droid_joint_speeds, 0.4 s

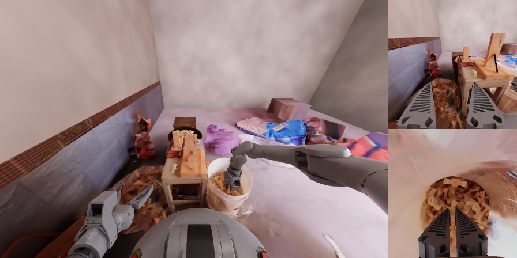R joints 16 -39 -99 -67 -46 42 44, 502 -230 232, 6 -1 -100, 8 100 -1, 14. L joints 129 -3 -9 -164 -5 18 -6, 327 263 541, 92 0 -39, -1 -100 -2, 119. Base. Camera 37 22 999, 86 -1 -51, -1 -100 0

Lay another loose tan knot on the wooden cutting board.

[0.26, -0.39, 0.22, -0.66, 0.50, 0.06, 0.67, 0.96, 0.00, 0.00, 0.00, 0.00, 0.00, 0.00, 0.00, 0.01, 0.000, 0.000, 0.000]
